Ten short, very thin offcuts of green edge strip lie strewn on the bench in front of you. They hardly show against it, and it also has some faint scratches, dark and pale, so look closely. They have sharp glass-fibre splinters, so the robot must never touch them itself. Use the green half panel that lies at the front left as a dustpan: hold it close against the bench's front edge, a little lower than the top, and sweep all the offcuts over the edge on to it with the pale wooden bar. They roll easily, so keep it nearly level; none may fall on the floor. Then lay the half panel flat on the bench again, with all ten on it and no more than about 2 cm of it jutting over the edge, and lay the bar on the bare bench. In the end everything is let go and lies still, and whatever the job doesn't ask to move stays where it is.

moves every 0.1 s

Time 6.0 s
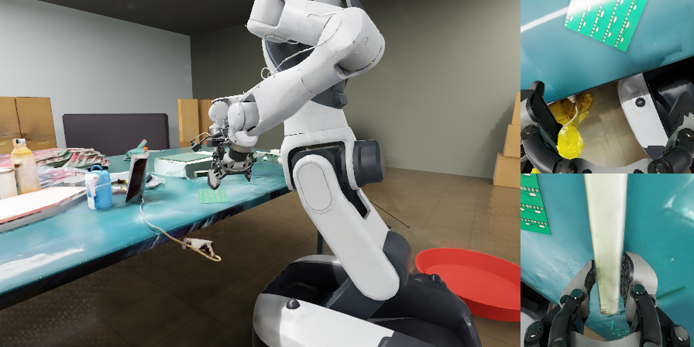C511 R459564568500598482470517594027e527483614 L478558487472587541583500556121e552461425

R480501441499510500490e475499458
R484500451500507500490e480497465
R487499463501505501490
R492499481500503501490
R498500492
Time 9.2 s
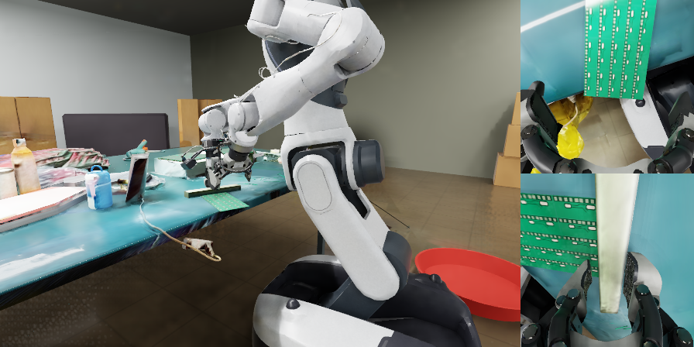C511 R461572527504598482446517583036e516483584 L478558487472587541583500556121e552461425

R510501488501493499500
R507500492500495499500
R504501497
R502501501
R502501501
R501501501
R501501502
R501501501
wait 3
R501500499
R502500497
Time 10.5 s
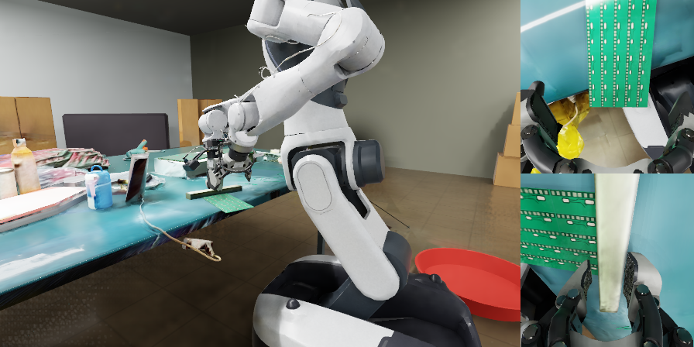C511 R463572524506598482442518580036e516483582 L478558487472587541583500556121e552461425

R502500497500500500478
R502499498500500500478
R501499498500500500485
R500500499500500501486
R499487501500500501486
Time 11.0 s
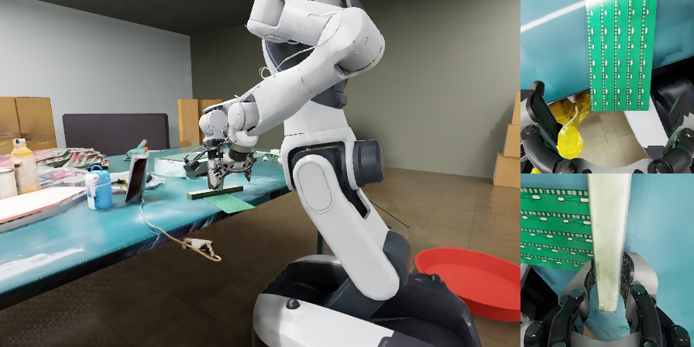C511 R464571523506598483442517580028e517483584 L478558487472587541583500556121e552461425

R498475502500500500486
R502471513500507501490
R508474524500514501490
R521484542499522500490
R527491551499529501490e531508567
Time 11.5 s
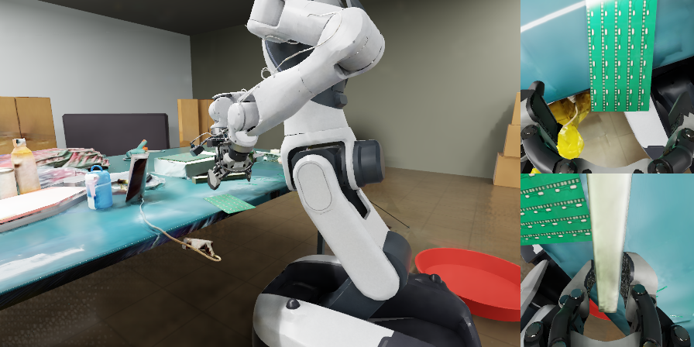C511 R470560534501598481464518592028e522484601 L478558487472587541583500556121e552461425

R532496557500531500490e540507565
R533495557501530500490
R531494554500530500490
R532495552499530500490
R526496542500524500490
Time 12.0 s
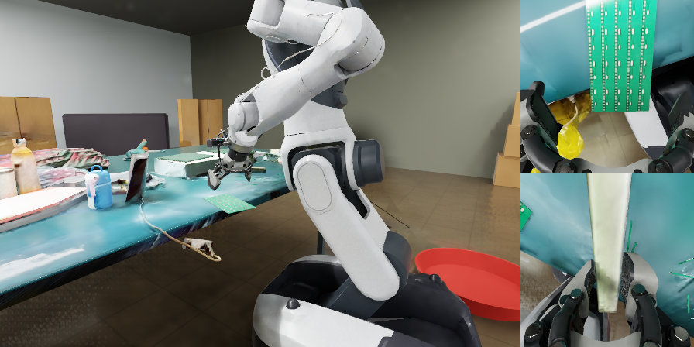C511 R485558560492598484515517597028e544488624 L478558487472587541583500556121e552461425

R521497532500518500490
R512498513498510500490
R507501502498504499490
hold
R499498500
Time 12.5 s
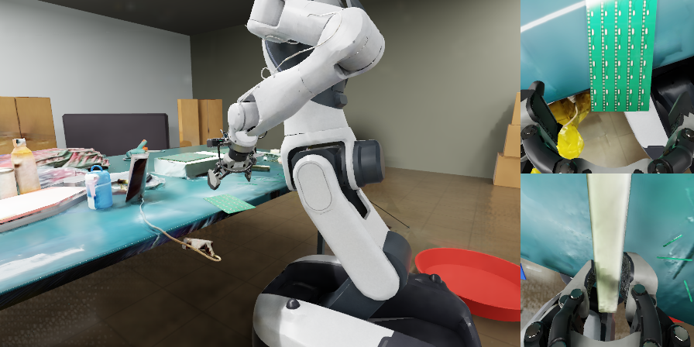C511 R490558566490598485526517595028e558494624 L478558487472587541583500556121e552462425

R498498500
R498499500
R498499500
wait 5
R506501507500502500490 L505508497499500499500
R513501514500503500490 L511517493498500498500
R526504526500505500490 L516525489497500497500
R534505534500507500490 L518528488496501497500
R542507541500508499490 L515527490496500498500
